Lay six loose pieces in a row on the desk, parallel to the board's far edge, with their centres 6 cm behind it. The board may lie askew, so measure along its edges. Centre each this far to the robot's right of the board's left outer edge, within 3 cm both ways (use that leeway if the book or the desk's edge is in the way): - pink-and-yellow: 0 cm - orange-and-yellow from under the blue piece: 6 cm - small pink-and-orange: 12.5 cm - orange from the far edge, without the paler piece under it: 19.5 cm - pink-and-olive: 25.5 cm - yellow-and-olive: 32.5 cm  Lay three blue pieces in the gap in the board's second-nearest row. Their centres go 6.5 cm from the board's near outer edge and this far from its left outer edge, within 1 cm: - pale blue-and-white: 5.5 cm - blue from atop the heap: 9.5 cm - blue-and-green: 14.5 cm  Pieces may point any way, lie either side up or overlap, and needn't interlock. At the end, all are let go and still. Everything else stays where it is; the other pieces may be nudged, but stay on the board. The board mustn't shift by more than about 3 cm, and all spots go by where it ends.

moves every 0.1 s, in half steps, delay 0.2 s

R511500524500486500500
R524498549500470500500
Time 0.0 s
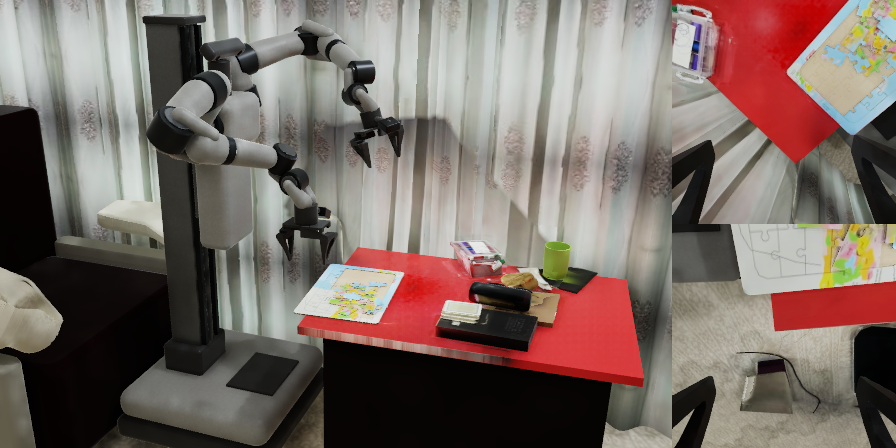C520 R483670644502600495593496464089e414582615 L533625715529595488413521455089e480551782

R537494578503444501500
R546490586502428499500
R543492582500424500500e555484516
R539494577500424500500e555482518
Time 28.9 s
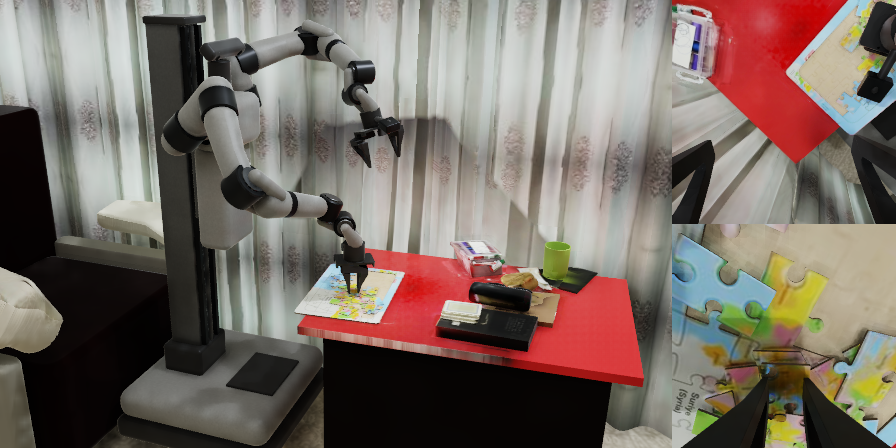C520 R512706678500600500599500513021e448617630 L533625715529595488413521455089e480551782

R498490490
R497498492
R496498495
R497498497
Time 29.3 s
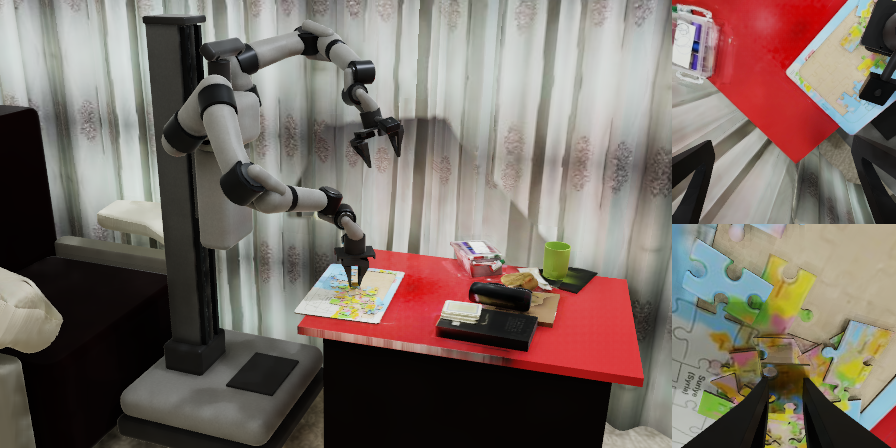C520 R513702678501600500599499514021e448615629 L533625715529595488413521455089e480551782

R496498495
R499498496
hold
hold
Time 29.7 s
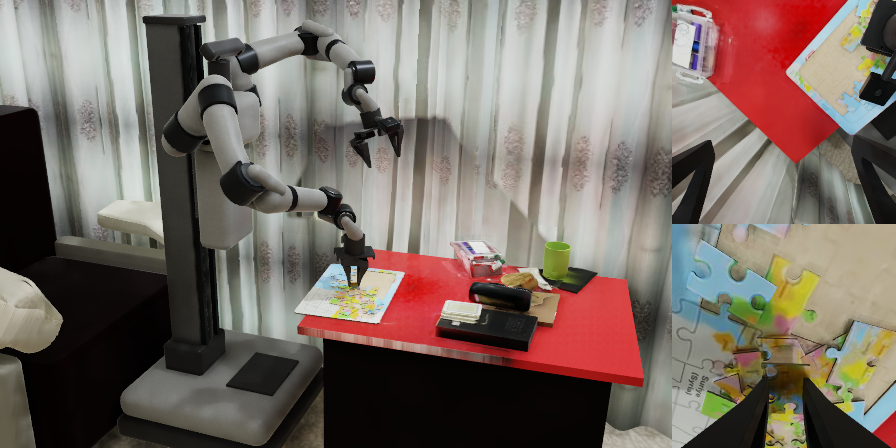C520 R512702678500600500599500513021e448615629 L533625715529595488413521455089e480551782

hold
R517494507499500498500
R536488512499500496500
R575490530500500489500
R601492549501498485500
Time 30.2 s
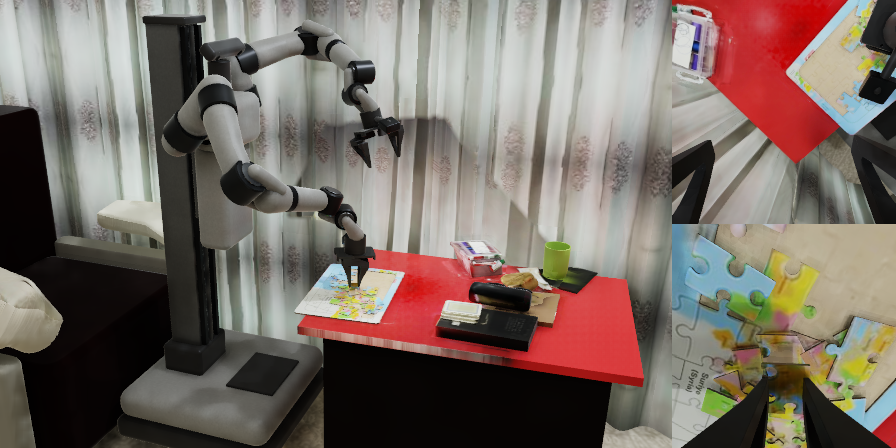C520 R513701678499600500599501512021e449615630 L533625715529595488413521455089e480551782

R614496557501496480500
R611500566503494480500
R612502564505496479500
R614500563503496478500
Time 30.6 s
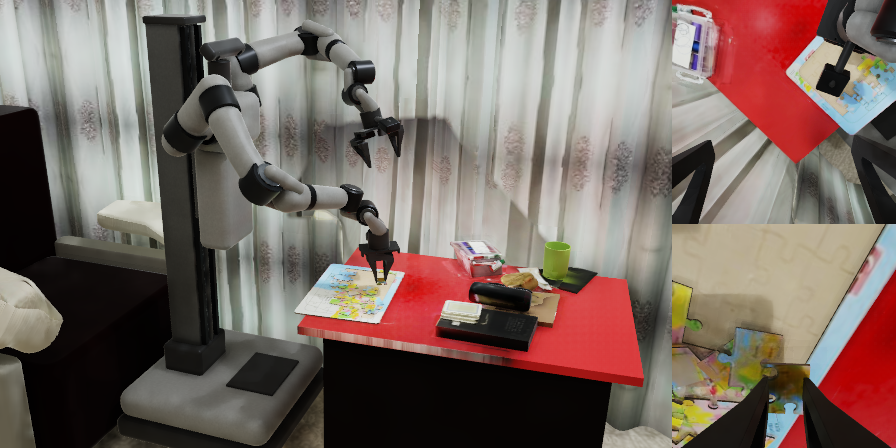C520 R533700684508600499599492510021e458618640 L533625715529595488413521455089e480551782

R600504559502496482500
R588510560503496486500
R554522542503496490500
R524532532502496495500
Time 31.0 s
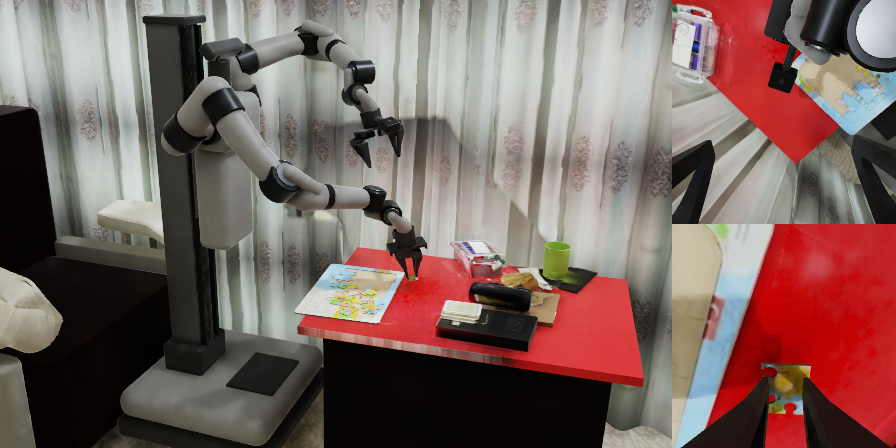C520 R555701692520598499597480510021e467622655 L533625715529595488413521455089e480551782

R507524521
R503508509
R506496511501496496514
R505496509501496496514
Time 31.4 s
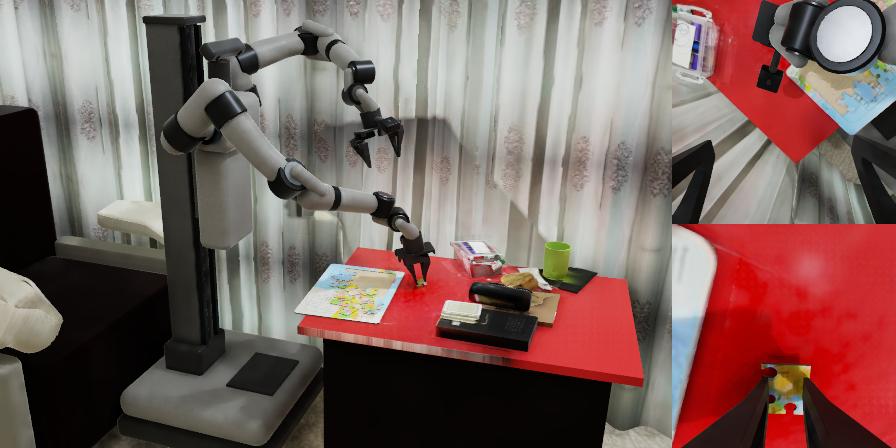C520 R559707695521598500597479510021e471623664 L533625715529595488413521455089e480551782

R505496509501496496508
R505496509
R504498505
hold
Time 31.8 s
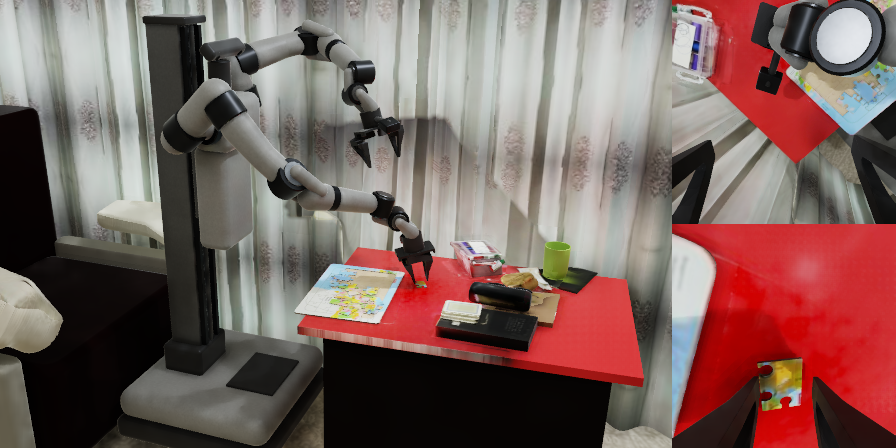C520 R559706696523597501597477511033e471623664 L533625715529595488413521455089e480551782

hold
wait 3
R492478496498496501500
R485458493498492501500
R446460468496478508496
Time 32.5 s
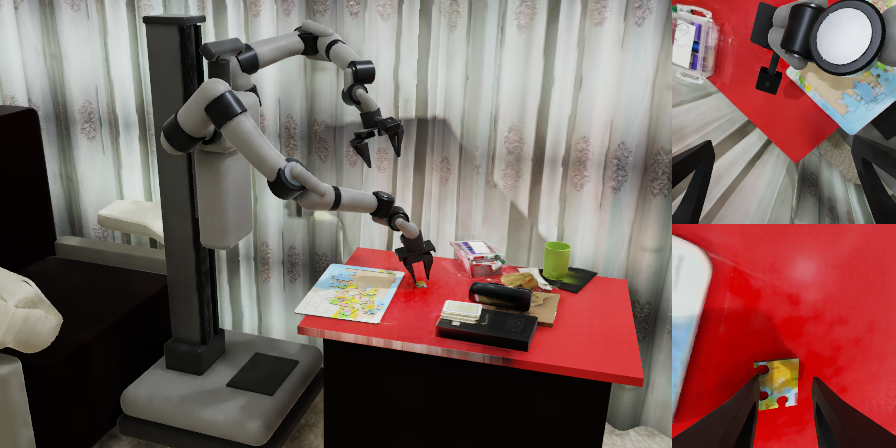C520 R560705697524597501596476513033e470622662 L533625715529595488413521455089e480551782

R412478438491464512500
R389500421488452515500
R387508416487446517500
R389506421487442517500
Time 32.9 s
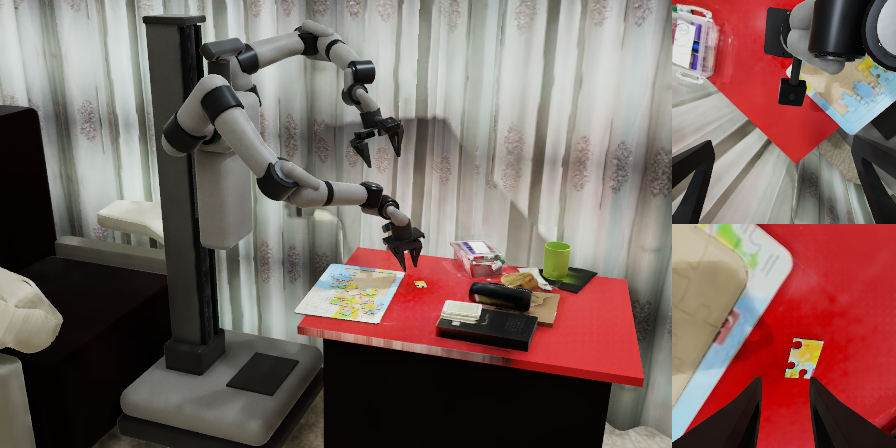C520 R548697695522598505591478536030e465618648 L533625715529595488413521455089e480551782

R393498428486438516500
R393498432488440515500
R395500432490444512500
R410506439492458507500
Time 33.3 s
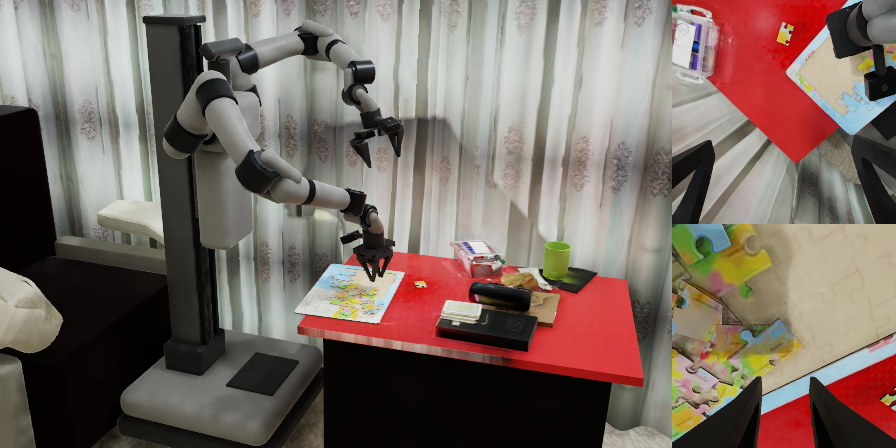C520 R524699682507600504567492574030e455608633 L533625715529595488413521455089e480551782

R420514448492470507500
R453526470495484504500
R484536486498494501500
R499524496
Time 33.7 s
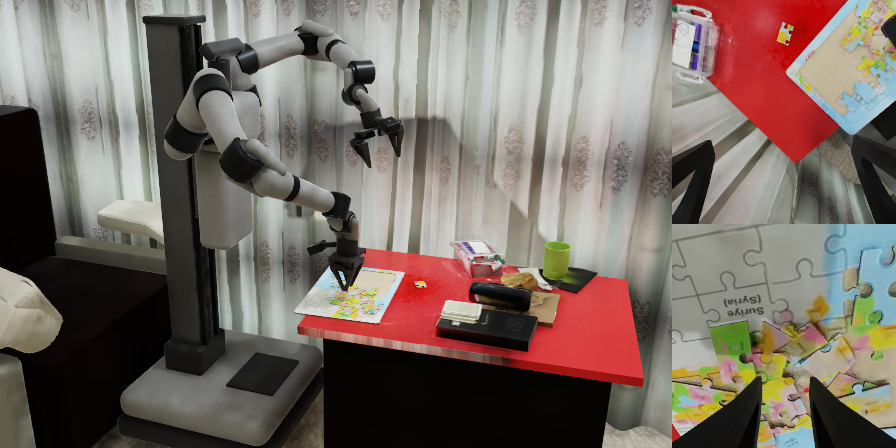C520 R507701672501600500543500590030e448601626 L533625715529595488413521455089e480551782

R497510503
hold
hold
hold
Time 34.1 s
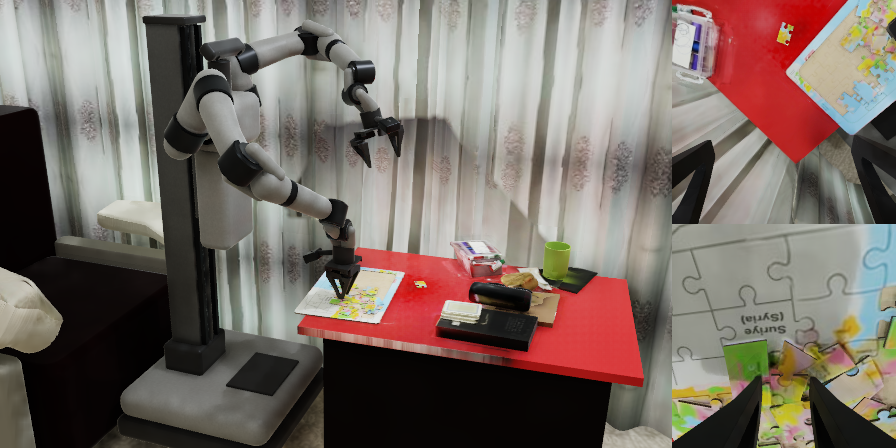C520 R505705670500600499542501591030e447603626 L533625715529595488413521455089e480551782

R504502501500508500500
R509506501500518500500
R508504499500516500500
R499506498499506503500
R497510497
R499510498
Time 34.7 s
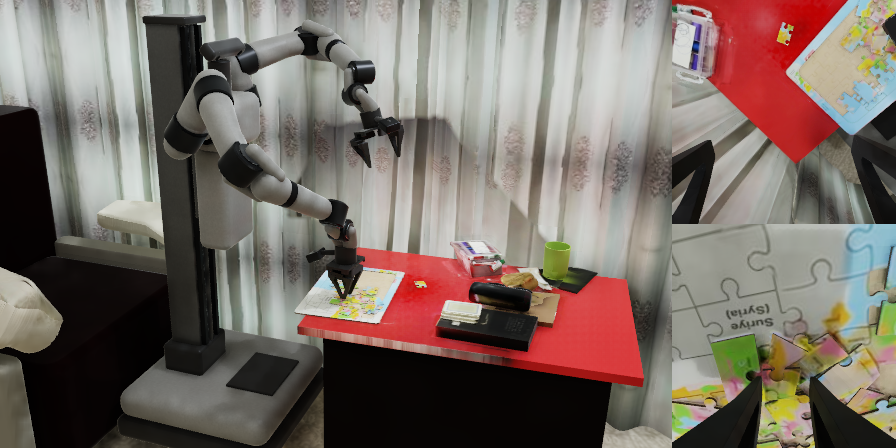C520 R507705671502600500548499588030e448604627 L533625715529595488413521455089e480551782

R499512496
R499510496
R501510497
R500500500500500500500
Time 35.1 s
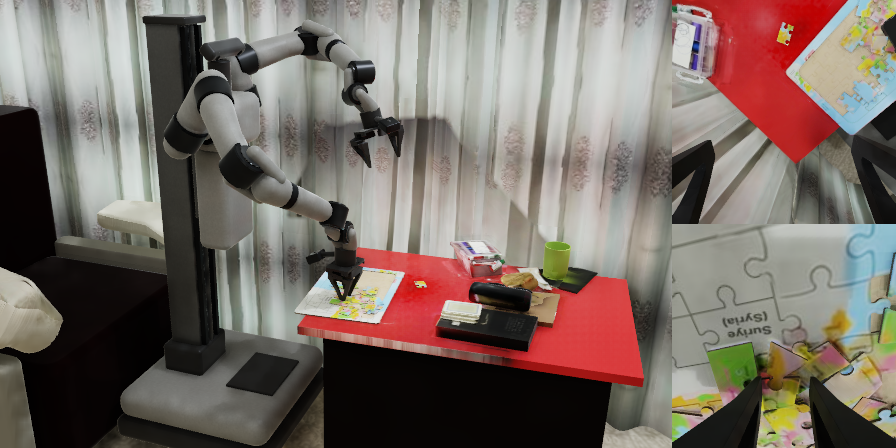C520 R506707671501600500548500588030e448605627 L533625715529595488413521455089e480551782

R500500500
hold
R499502496
R499502496500500500495
R501502496500500500495
R499502498500502500494
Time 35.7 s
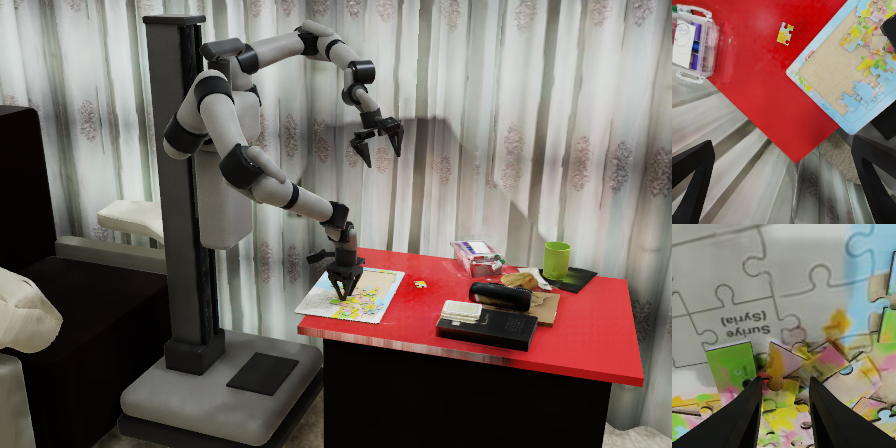C520 R507707671501600500548500588028e448605627 L533625715529595488413521455089e480551782

R500502500500500500494
R497502499500500500494
R497502499500500500494
R500502500500500500494
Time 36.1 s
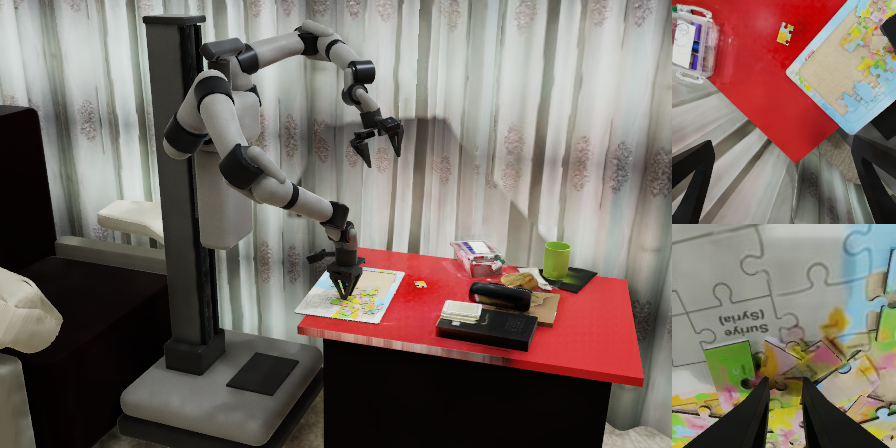C520 R507707671501600500548499588019e448605627 L533625715529595488413521455089e480551782

R500500500500500500494
R500496500500500500495
R500490500500500500507
R500474500
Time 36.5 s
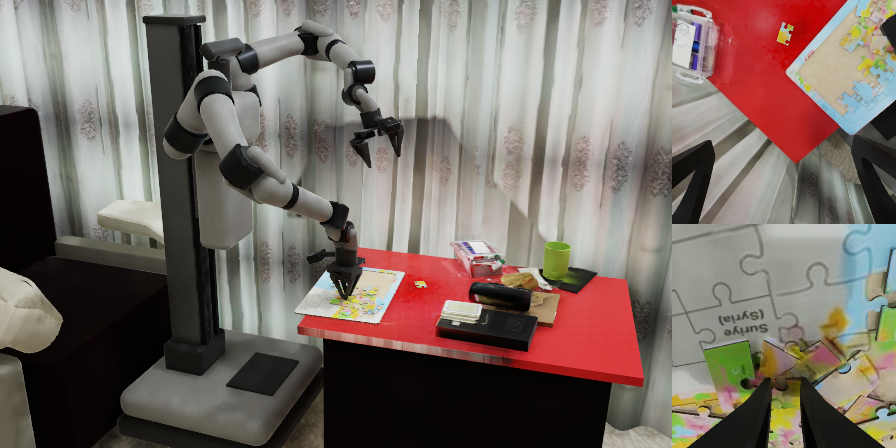C520 R507707671501600500548499588018e448605627 L533625715529595488413521455089e480551782

R501460497
R502470495
R501488491
R498496494
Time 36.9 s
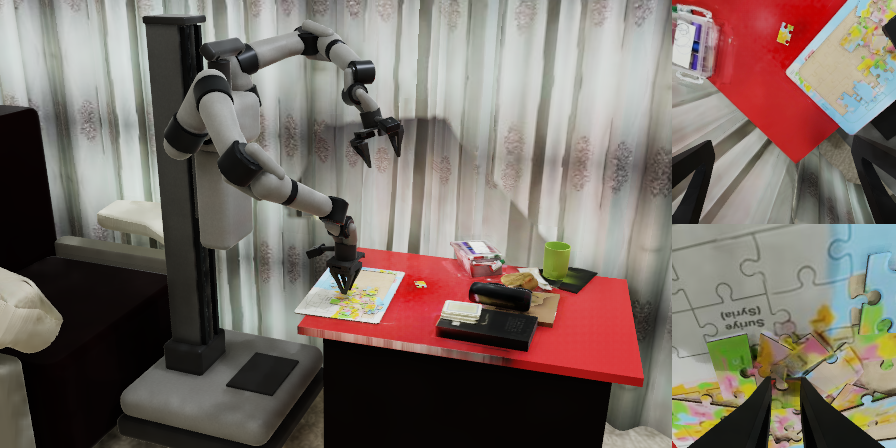C520 R507703672502600501547498588018e447603626 L533625715529595488413521455089e480551782

R499496496
R499498498
R499498498
hold
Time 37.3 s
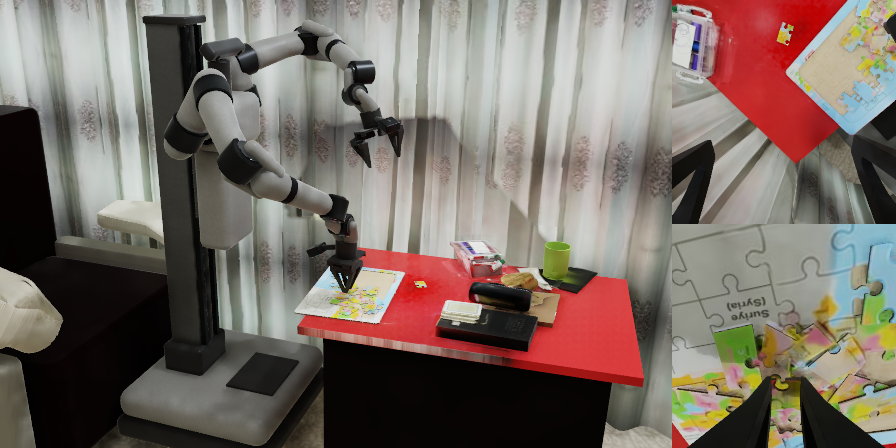C520 R507702671502600501548499588018e447602626 L533625715529595488413521455089e480551782

hold
R514496484500504500500
R527494469499508498500
R553494440499522496500
R567498427499530496500
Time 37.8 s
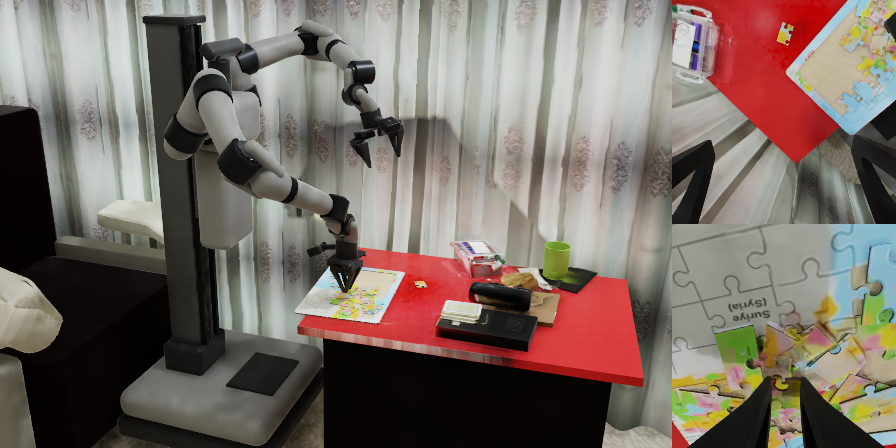C520 R508702670501600501549499587018e447602626 L533625715529595488413521455089e480551782

R576502417499538496500
R571506425501540496500
R570508428502540495500
R573508425501542496500
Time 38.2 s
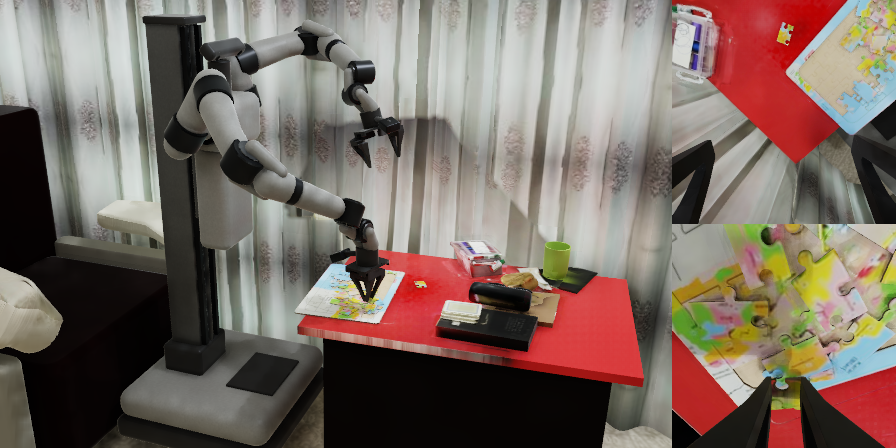C520 R522700652504600498568499573018e449603627 L533625715529595488413521455089e480551782

R565512434501534496500
R556520450501524497500
R534534477502510499500
R513542502502502499500
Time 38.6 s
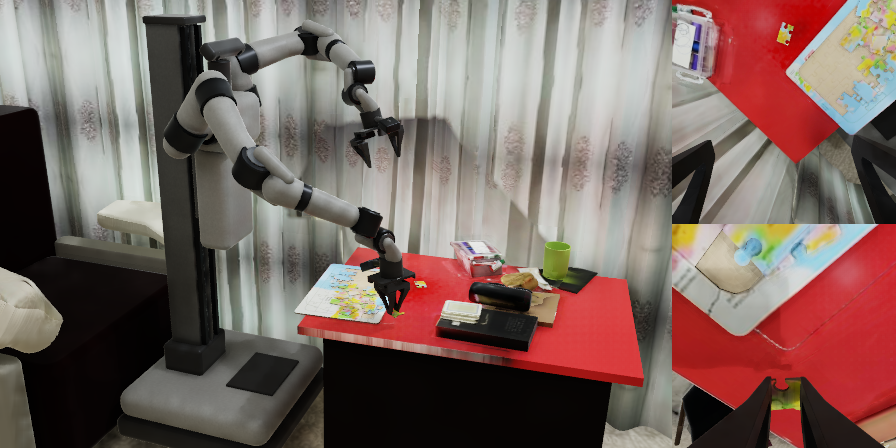C520 R537701635507600496586496551018e455607631 L533625715529595488413521455089e480551782

R504530518
R504514516
R505500502499500498514
R506498500499500498512
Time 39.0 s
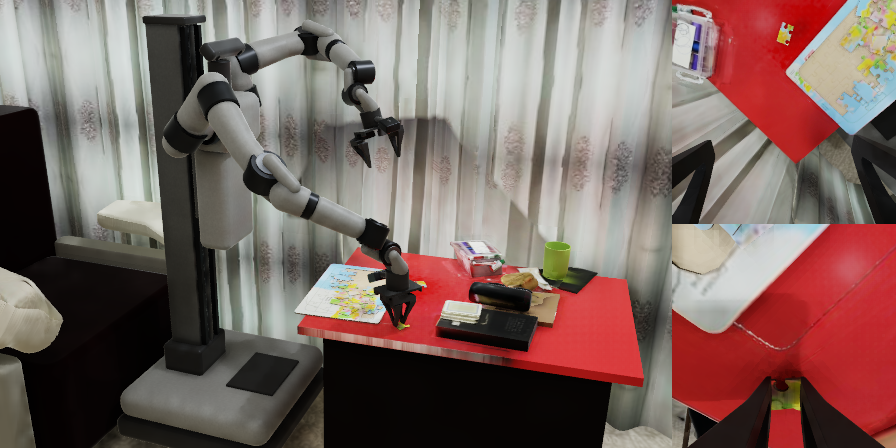C520 R539707634506600496588497548018e459611636 L533625715529595488413521455089e480551782

R504498501501498497507
R505500502
R504500501
hold
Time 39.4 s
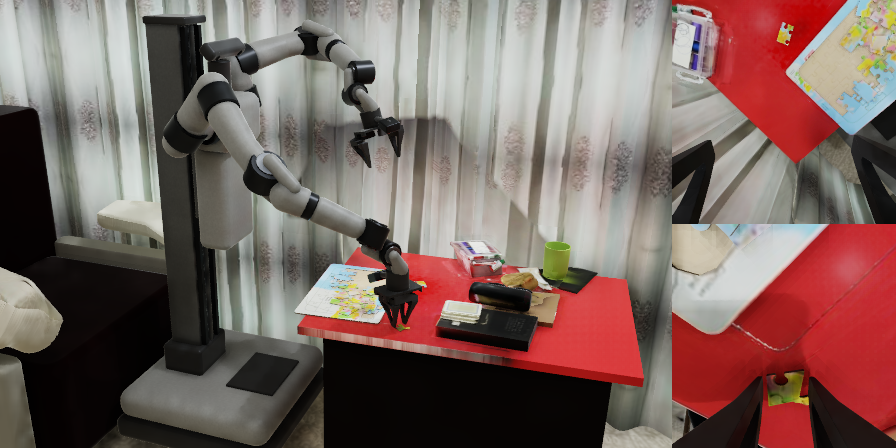C520 R539707634507600496587496548029e459611636 L533625715529595488413521455089e480551782

hold
hold
hold
hold
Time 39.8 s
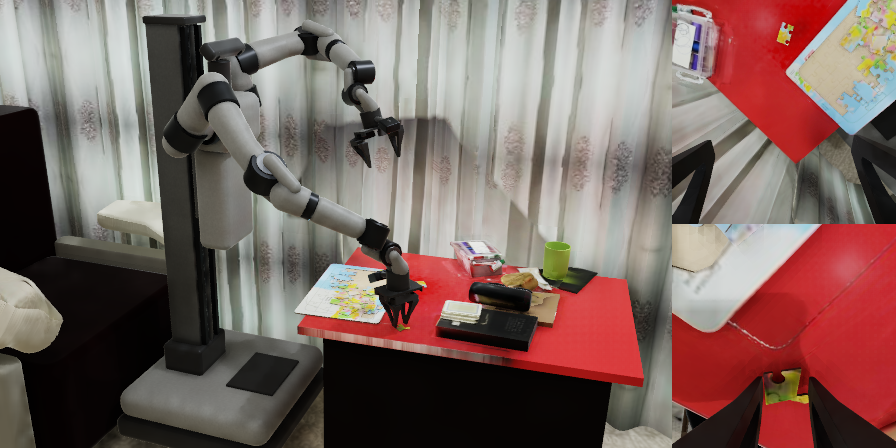C520 R539707634507600497587495549029e459611636 L533625715529595488413521455089e480551782

hold
R494478506498494501500
R488458513499488503500
R466454540499466503515
R441466553497448503515
R425486570498434507508
R429498568498430507500
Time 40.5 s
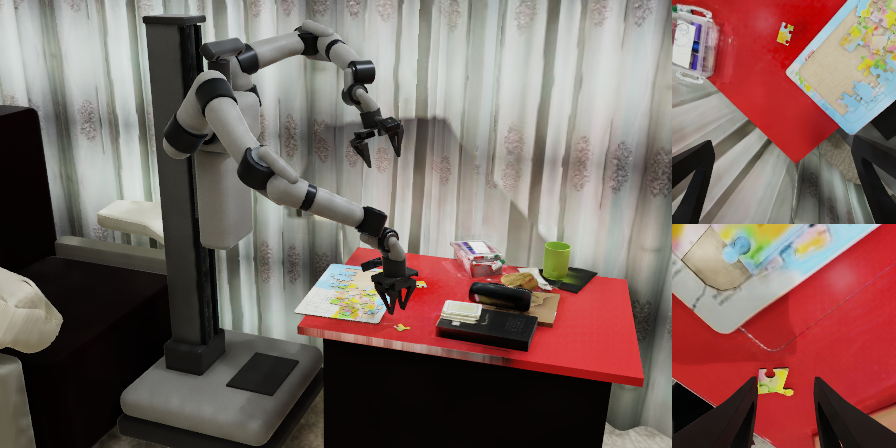C520 R536700641508600497576496564039e456606632 L533625715529595488413521455089e480551782

R435498562498428505500
R440494564497426503500
R437496572497426503500
R432500578498426505500
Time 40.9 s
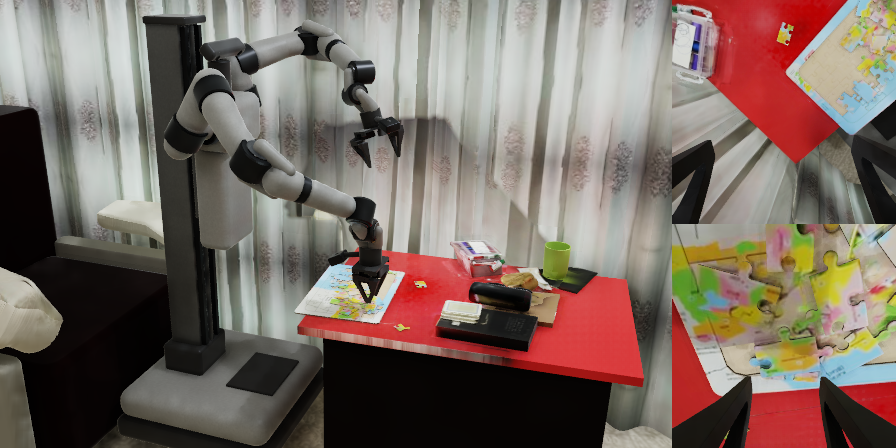C520 R521700657504600500534499594042e453602630 L533625715529595488413521455089e480551782

R437508574499438504500
R445514571501452504500
R467526544501474502500
R485536518501488502500
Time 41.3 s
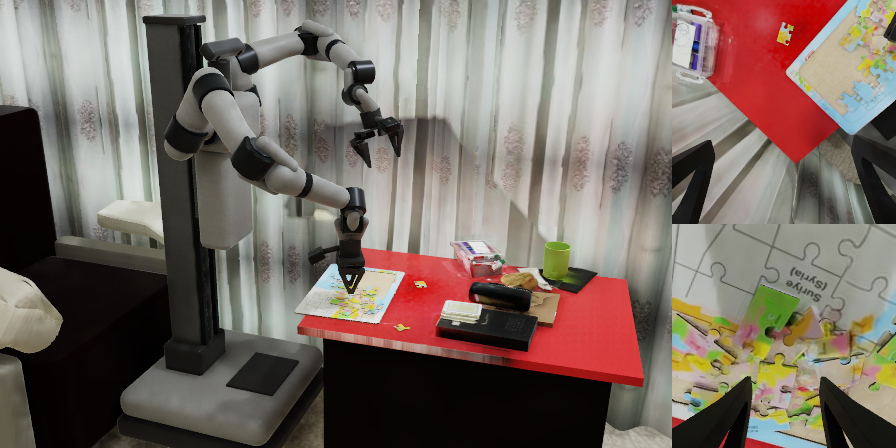C520 R508700671501600499486501599042e454602631 L533625715529595488413521455089e480551782

R493528505
R494512500
R497502503
R497500503
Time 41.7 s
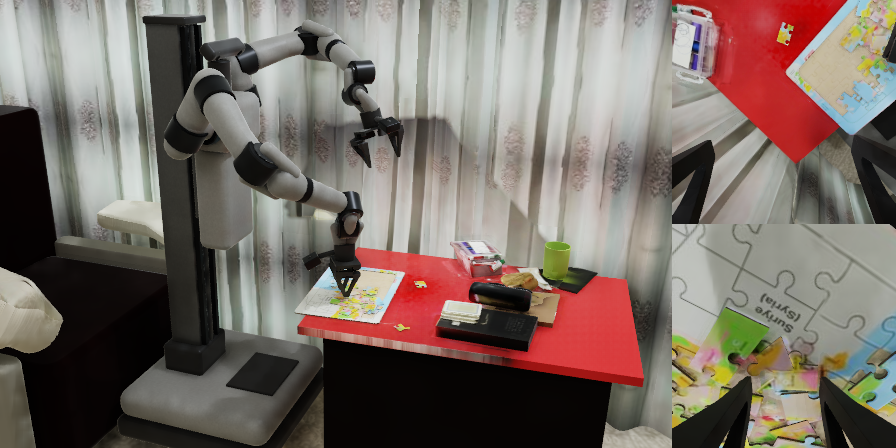C520 R505705675500600499478501597042e455605633 L533625715529595488413521455089e480551782

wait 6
R497504499
R497506499
R500508500
R500510500
R501510502
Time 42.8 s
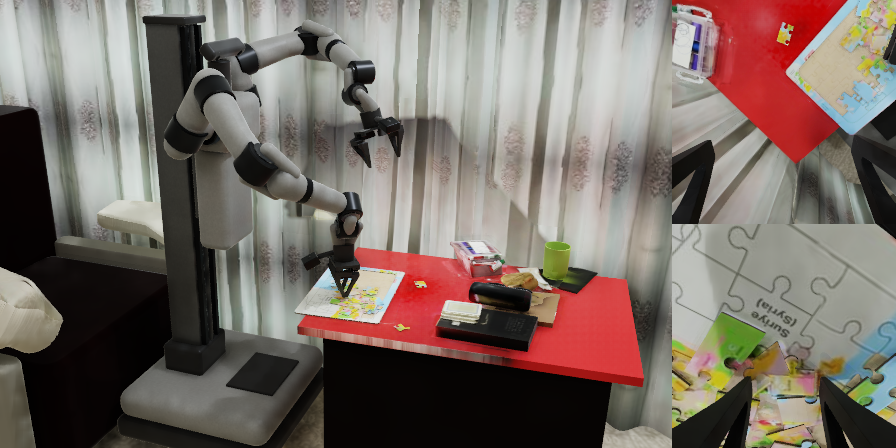C520 R505706675500600499477501597042e455605633 L533625715529595488413521455089e480551782

R501510502
R501510502
R501510502
R500500500
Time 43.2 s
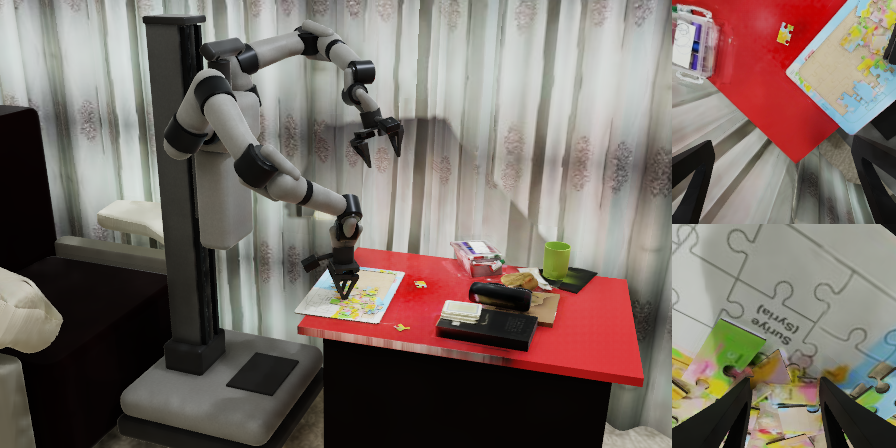C520 R504707675500600499477501597042e455606633 L533625715529595488413521455089e480551782

hold
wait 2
R502502499500500500495
R500502500500500500495
R500502500500500500494
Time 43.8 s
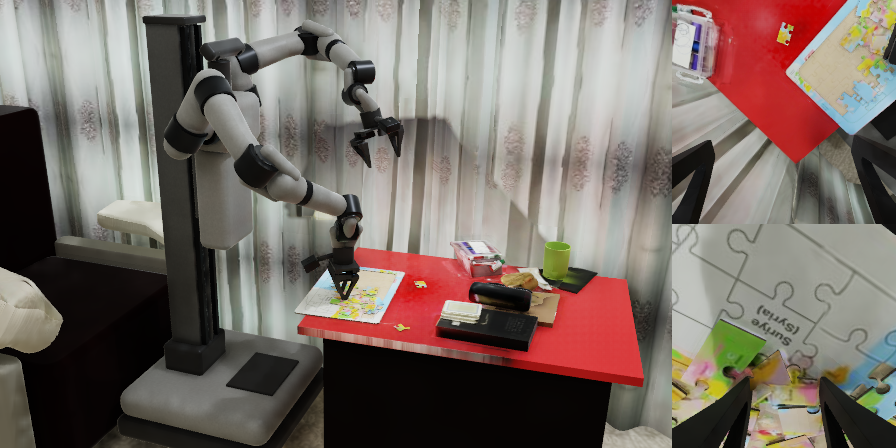C520 R504707675500600499477500597042e455606633 L533625715529595488413521455089e480551782

R500502500500500500494
R500500500500500500494
R502500499500500500494
R500502500500500500494
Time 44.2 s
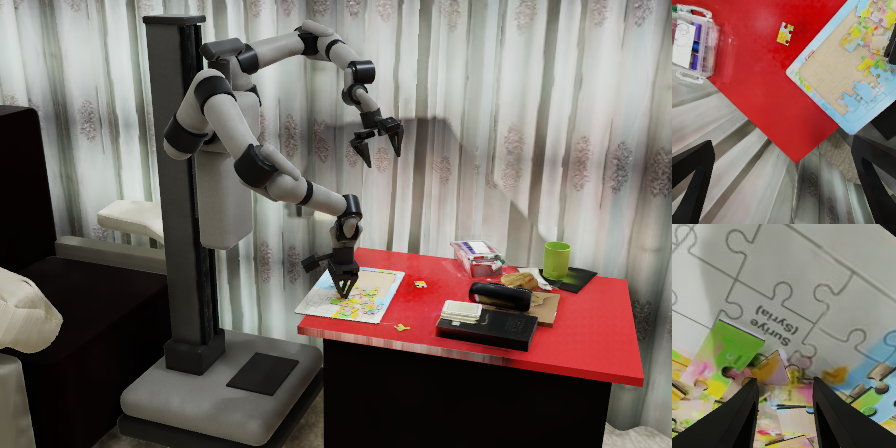C520 R504707675500600500477500597033e455606633 L533625715529595488413521455089e480551782

R500502500500500500494
R500496500500500500495
R500490500500500500495
R500474500500500500507
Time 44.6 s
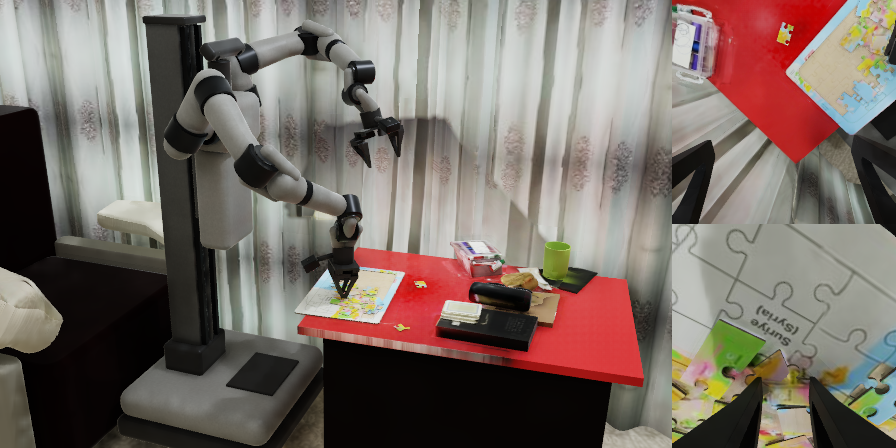C520 R504707675500600500477500597029e455606633 L533625715529595488413521455089e480551782

R501460502
R505468496
R504486492
R498498494
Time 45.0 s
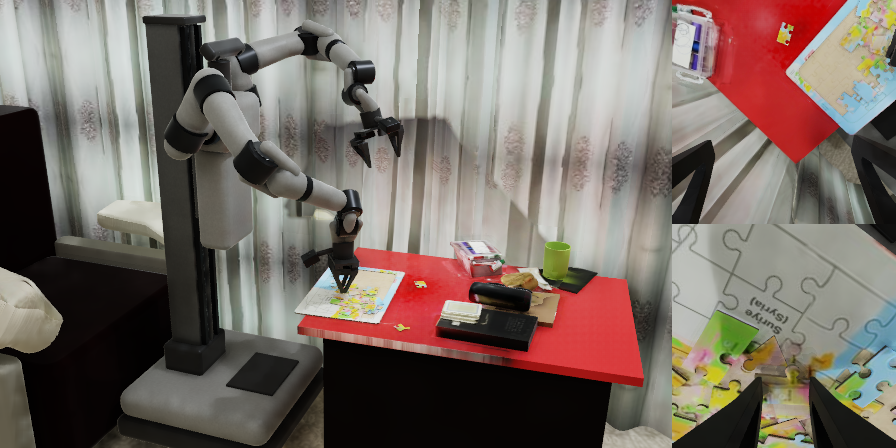C520 R505703676500600501477499597029e455604632 L533625715529595488413521455089e480551782

hold
hold
hold
hold
hold
